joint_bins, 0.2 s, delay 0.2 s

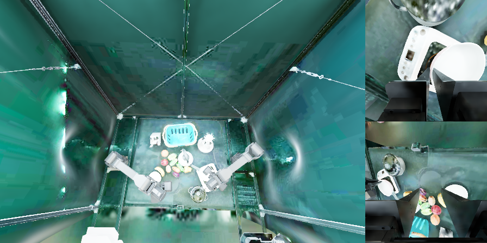R joints -29 101 94 -66 -9 55, 197 -124 179, 3 32 -95, 4 -95 -32, 46. L joints 31 88 52 -50 3 -9, 142 239 71, -1 -10 -100, -73 -68 7, 3. Camera 234 -13 1262, -44 3 -90, 2 100 2

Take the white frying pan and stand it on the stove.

128 128 128 128 128 128 137 128 128 128 128 128 128 137
